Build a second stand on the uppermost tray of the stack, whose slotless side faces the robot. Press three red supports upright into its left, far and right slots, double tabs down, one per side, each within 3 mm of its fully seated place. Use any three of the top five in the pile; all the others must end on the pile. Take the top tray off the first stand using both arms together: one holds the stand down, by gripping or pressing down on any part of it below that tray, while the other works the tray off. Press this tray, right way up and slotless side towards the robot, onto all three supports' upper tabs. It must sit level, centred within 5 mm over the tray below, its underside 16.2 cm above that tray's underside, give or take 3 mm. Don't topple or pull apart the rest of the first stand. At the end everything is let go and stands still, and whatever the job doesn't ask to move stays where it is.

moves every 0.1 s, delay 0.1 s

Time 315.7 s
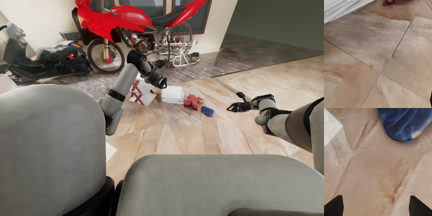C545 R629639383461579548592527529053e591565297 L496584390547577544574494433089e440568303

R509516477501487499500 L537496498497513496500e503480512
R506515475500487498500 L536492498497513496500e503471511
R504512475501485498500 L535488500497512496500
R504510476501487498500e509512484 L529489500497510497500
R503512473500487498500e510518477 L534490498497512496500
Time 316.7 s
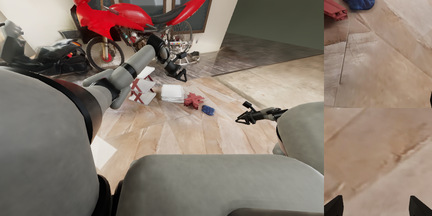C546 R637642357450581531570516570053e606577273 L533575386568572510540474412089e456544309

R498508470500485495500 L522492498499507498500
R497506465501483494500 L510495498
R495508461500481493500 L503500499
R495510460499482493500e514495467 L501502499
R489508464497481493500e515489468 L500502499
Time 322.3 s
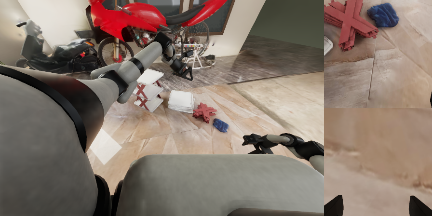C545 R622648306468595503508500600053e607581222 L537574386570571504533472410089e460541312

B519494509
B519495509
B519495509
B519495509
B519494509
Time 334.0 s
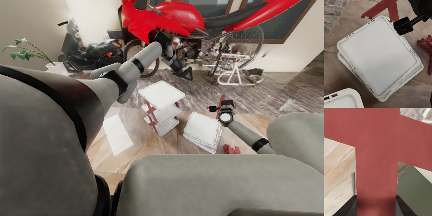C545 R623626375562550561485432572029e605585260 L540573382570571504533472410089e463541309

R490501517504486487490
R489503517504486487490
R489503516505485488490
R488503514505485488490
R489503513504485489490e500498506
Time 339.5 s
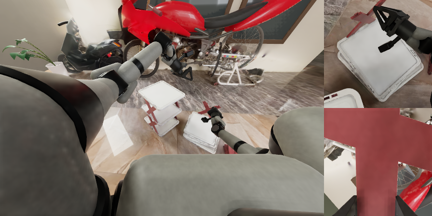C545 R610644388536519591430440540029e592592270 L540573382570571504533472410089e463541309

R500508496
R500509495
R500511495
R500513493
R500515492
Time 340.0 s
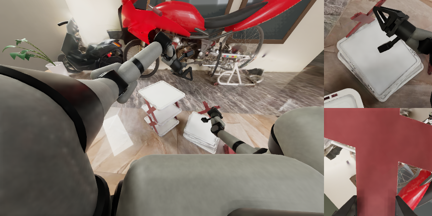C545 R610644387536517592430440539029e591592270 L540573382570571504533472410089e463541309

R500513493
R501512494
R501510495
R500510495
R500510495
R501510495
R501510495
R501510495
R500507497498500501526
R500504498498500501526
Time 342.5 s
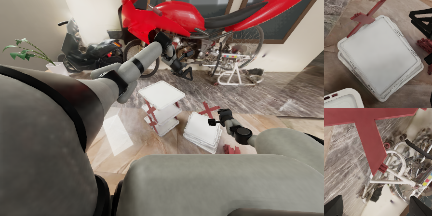C545 R605629359515548587472418550053e620562248 L540573382570571504533472410089e463541309

R500499470488503513500
R502498472487504511500
R503497475487506511500
R502492479488507510500
R502492480488507510500
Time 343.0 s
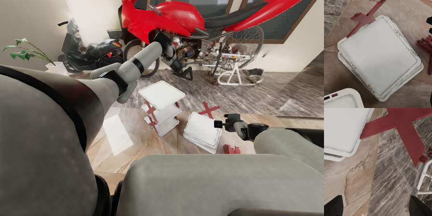C545 R606629344510569571497428570053e623535255 L540573382570571504533472410089e463541309

R503495480488509509500
R504498481487511507500
R503501480486512507500e497487494
R504501479487512507500e498489493
R504500484488513506500
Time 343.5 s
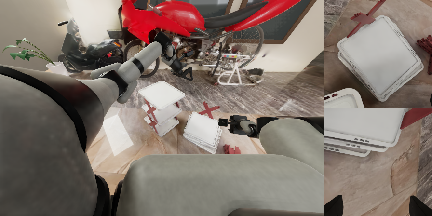C545 R608630332510585551521448583053e622524255 L540573382570571504533472410089e463541309

R506500488489514504500
R505503485488515505500
R504505484488515506500
R506505486489516504500
R506506487490517503500
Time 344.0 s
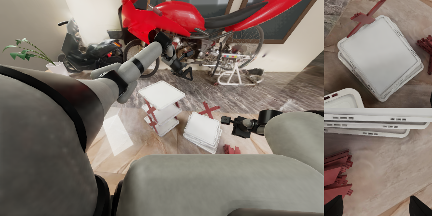C545 R612631325515594530547467582053e622524254 L540573382570571504533472410089e463541309

R503506488491517504500
R504506488491517504500
R504506489491517504500
R504506491492517504500
R503507491493517504500
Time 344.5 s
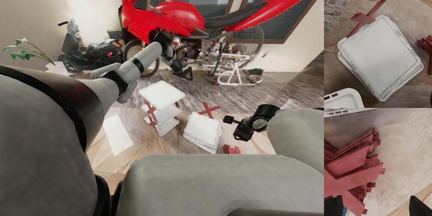C545 R615634318516598509572482567053e623531255 L540573382570571504533472410089e463541309

R504508491493518503500
R505507493493518502500
R504507494494518503500
R503507494495518503500
R505507494495518502500
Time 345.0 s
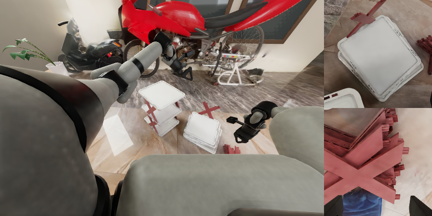C545 R618638313512599492590493542053e623539257 L540573382570571504533472410089e463541309

R505507495496518502500e497510507
R505508496497518502500e497508507
R504507496497518502500
R503507497497519502500
R505508496497519502500
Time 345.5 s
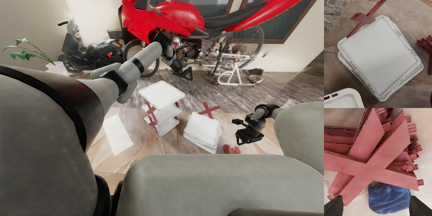C545 R622642310505598483599497510053e621544260 L540573382570571504533472410089e463541309

R505509495497518502500
R505509496498519502500e494496511
R504509497499519501500e491487516
R506504504501517500500
R505498515504514500500
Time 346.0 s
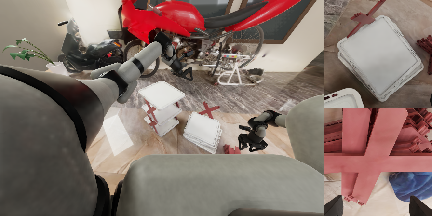C545 R625648304496597477597499476053e619544264 L540573382570571504533472410089e463541309

R504500508502512501500
R502504500499511501500
R502506499499511501500
R502504503501511501500
R501501505502508500500
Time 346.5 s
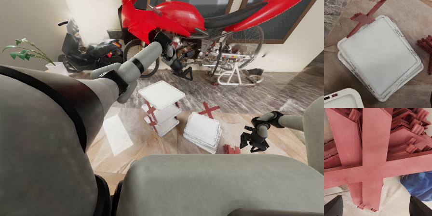C545 R627649305490597479590500456053e617542268 L540573382570571504533472410089e463541309

R501501500500503500500
R499501502
R498500504
R498499503
R498499502
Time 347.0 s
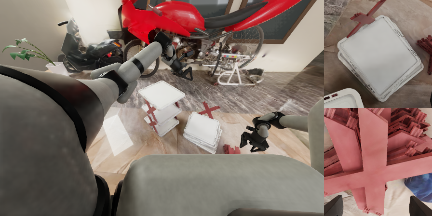C545 R628650305490597479588499453053e616542269 L540573382570571504533472410089e463541309

R498499502
R498499502
R498499502
R498499502
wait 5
R501515502
R502529505
R500538505
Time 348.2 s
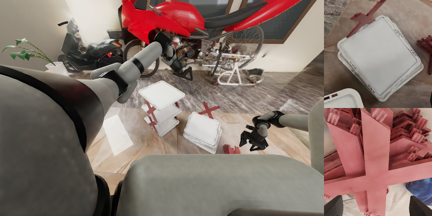C545 R630653308490598481588500453053e614545271 L540573382570571504533472410089e463541309

R497541501e480532523
R496536500e480527522
R496528502
R496518507
R498514501
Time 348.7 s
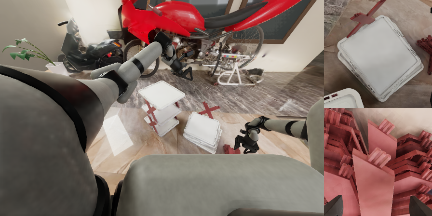C545 R628667310489597480589501454053e608556278 L540573382570571504533472410089e463541309

R500510496
R501506498e496505504
R501503500500501500460
R501502501499500499460
R500501503500500500461
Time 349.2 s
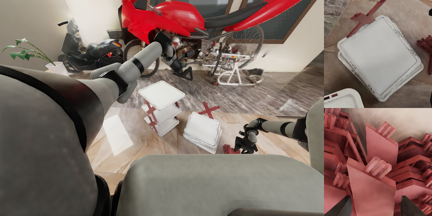C545 R629669307489597479588500453029e607558280 L540573382570571504533472410089e463541309

R499501502500500500472
R500501500500500500472
R501502500500500499472
R501492500
R501483500
R504466503501498500490
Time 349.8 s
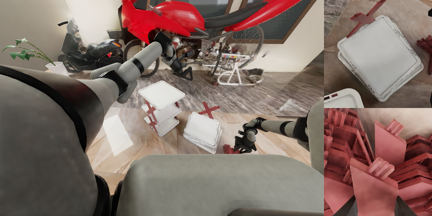C545 R626667308487597478588501453029e607555279 L540573382570571504533472410089e463541309

R507455505501498500490
R503459512502493504490
R498471518504489507490
R491480522505486510490
R487483523504485512490e494494510
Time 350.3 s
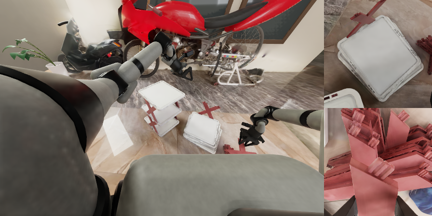C545 R626649314480596480594512467029e611544277 L540573382570571504533472410089e463541309

R488483525506486512490e495493509
R486483527508487512490
R486485525508487512490
R486485525509487513490
R483485526511488513490
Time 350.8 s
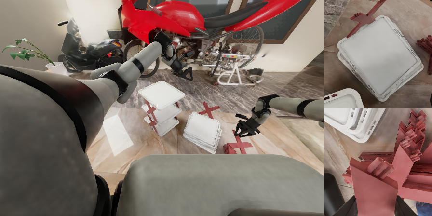C545 R619641325463592485593536492029e610540279 L540573382570571504533472410089e463541309

R482485526512489512490
R483486524513490511490
R487486522513492511490
R485487521514492511490
R483488521515492510490
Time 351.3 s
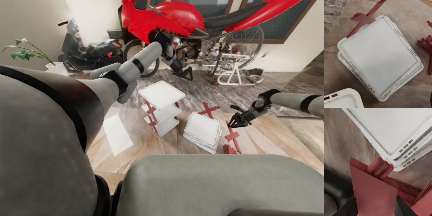C545 R610633338446584497582554518029e611538278 L540573382570571504533472410089e463541309

R482491519516494510490
R481493517517495509490
R482495514516495508490
R483496515517496507490
R483496515518497506490
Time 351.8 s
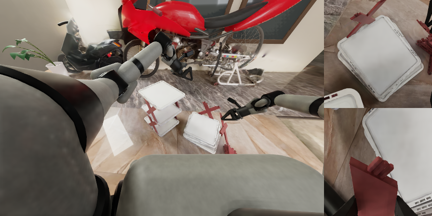C545 R599627348432572515569557544029e614537274 L540573382570571504533472410089e463541309

R482498513518497505490
R482500512518498504490
R482501512519498503490
R482502510519498502490
R482502509519499501490
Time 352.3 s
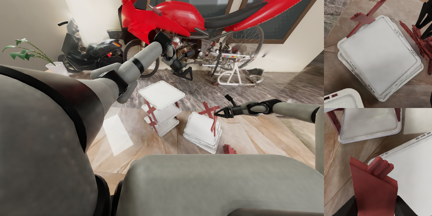C545 R589624356426558533563543565029e616540270 L540573382570571504533472410089e463541309

R481504508518499501490
R480505507518498500490e503519494
R480506506519498499490e502520495
R480506505519498499490
R481508505518498498490
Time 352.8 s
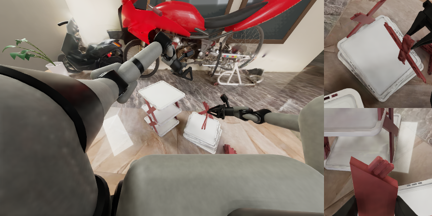C545 R579623361424544548560517578029e616547268 L540573382570571504533472410089e463541309

R479507506518498498490
R478507505519498497490
R481506506519498495490
R481506506519498495490
R481505506519498496490
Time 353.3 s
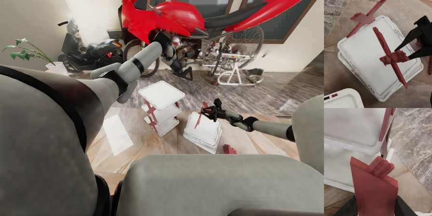C545 R569626364424533557555485582029e614556270 L540573382570571504533472410089e463541309

R480506505518497495490
R480508503518497494490
R480507504518497494490
R481507503517497494490
R482509503516498494490
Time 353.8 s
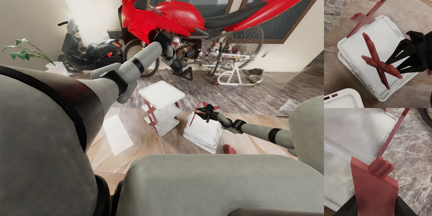C545 R560628366424524560545453576029e609565273 L540573382570571504533472410089e463541309

R484510502514498495490
R490508500508499498490
R496509499503500501490e494515498
R500510500e495514498
R499513498
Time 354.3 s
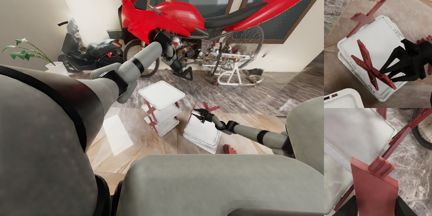C545 R557631368425519563543441568029e605571274 L540573382570571504533472410089e463541309

R496513496
R497510498
R499509499
R498509498
R498509497
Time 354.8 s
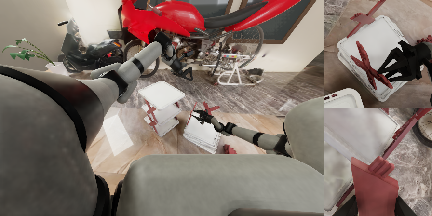C545 R556636367424519562542441569029e603575275 L540573382570571504533472410089e463541309

R498505497
R499503498
R499502498
R499502498
R499502498
R499502498
R499502498
R499502499
hold
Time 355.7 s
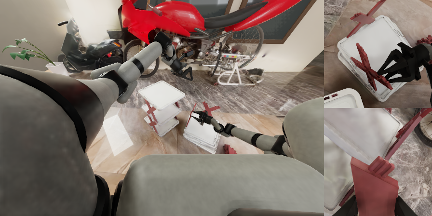C545 R556637367424519562542442569029e602576275 L540573382570571504533472410089e463541309

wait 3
R499504498
R498506498
R497508497500499500490
R497507498
R497505499
R498503499
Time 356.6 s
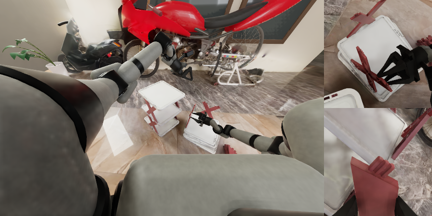C545 R554640366423519561541441570029e601578275 L540573382570571504533472410089e463541309

hold
hold
hold
R501503501
R501505501
R500507500
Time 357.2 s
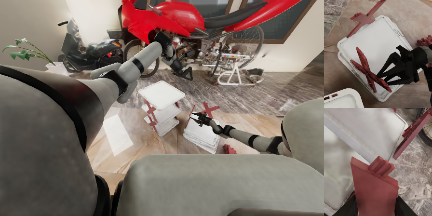C545 R555640366424519562542441569029e600579275 L540573382570571504533472410089e463541309

R498508499
R498509500
R498507500
R499507498
R500508497
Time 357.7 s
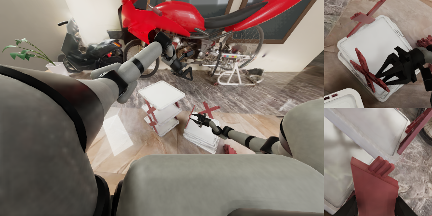C545 R554643366423518561542441569029e597581276 L540573382570571504533472410089e463541309

R500508497
R499510495
R499511494
R499512494
R500510495
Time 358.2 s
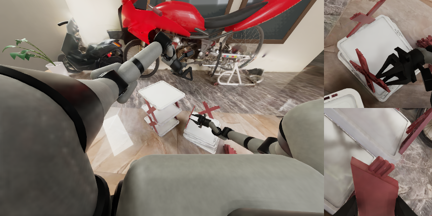C545 R555644366423517562542440569029e596582276 L540573382570571504533472410089e463541309

R500509496
R501507497
R500507497
R500507497
R500507497
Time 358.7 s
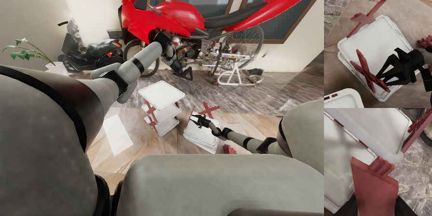C545 R555644365423517561542441569029e596583276 L540573382570571504533472410089e463541309

R500507497
R500507497
R500505498499500499526
R501503499499500499526
R500502500499500499522
R500496502500500500505
R507489499
R514485493
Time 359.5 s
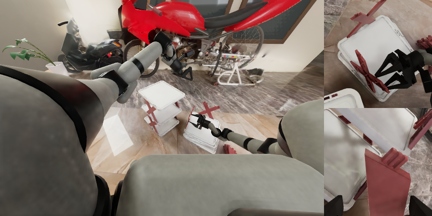C545 R554645363422519560540442571053e598581275 L540573382570571504533472410089e463541309

R522475491502499498500
R523465492503496497500
R523467494505491494500
R522475493506486492500
R520484490505484490500
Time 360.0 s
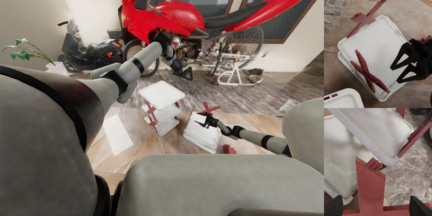C545 R563635356417523551527437573053e607572272 L540573382570571504533472410089e463541309

R519487489506485490500
R519486489507485489500
R519486488507485489500
R520487487508486489500
R521489486508487488500
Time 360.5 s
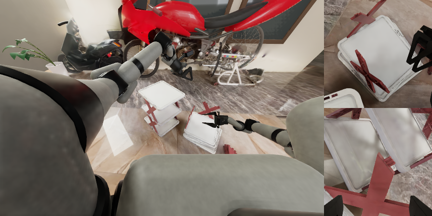C545 R572630349411535530494427568053e609567273 L540573382570571504533472410089e463541309

R519491483508487488500
R518489483509487489500
R518492481509489489500
R519496478509490488500
R519499475509491486500
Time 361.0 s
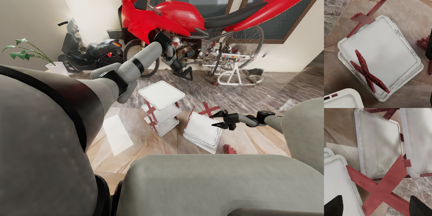C545 R581627339416552518464423552053e615561267 L540573382570571504533472410089e463541309

R520501475509492485500
R520503472508492485500
R520505472508493485500
R519507470508494484500
R518508468508495483500
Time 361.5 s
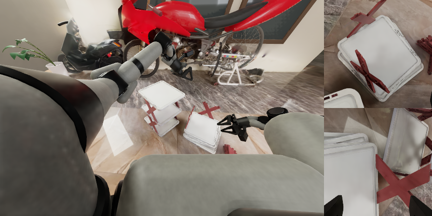C545 R590629327431570519438429534053e622548256 L540573382570571504533472410089e463541309

R518510466506497482500
R519510466505498482500
R518510468505499482500
R515509471506500482500
R514509474506500482500
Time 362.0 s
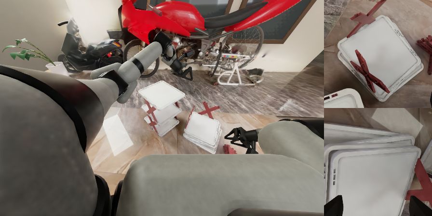C545 R599636310456586526418450526053e621524256 L540573382570571504533472410089e463541309

R515511474505501481500
R509506485503501489500
R507507485502502489500
R510512480503503484500
R504510480501503490500
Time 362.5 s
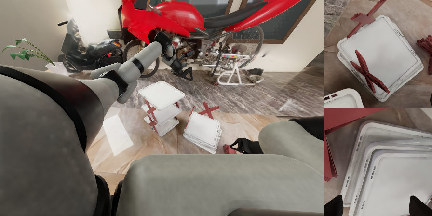C545 R605642299482593533407473526053e619517255 L540573382570571504533472410089e463541309

R503510483500503492500
R507510486501504488500e501504493
R504512481499504489500e502506492
R498507493500502495500
R500502503503501496500
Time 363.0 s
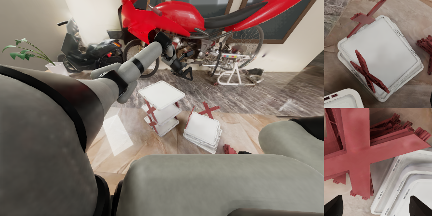C545 R608648289498595531406488531053e619517254 L540573382570571504533472410089e463541309

R502504496501502495500
R500506492500503495500
R498507492500502496500
R498505494500502497500
R499505494500502497500e502505492
